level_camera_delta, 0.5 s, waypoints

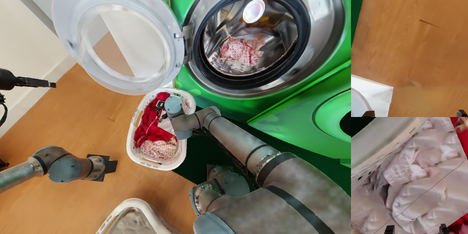R -65 715 302, -11 95 28, -83 6 -55, 52. L -619 397 322, 6 89 46, -100 1 10, 87. Camera 806, -5 93 36, 100 5 0

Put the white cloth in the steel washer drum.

R468535494494503505501
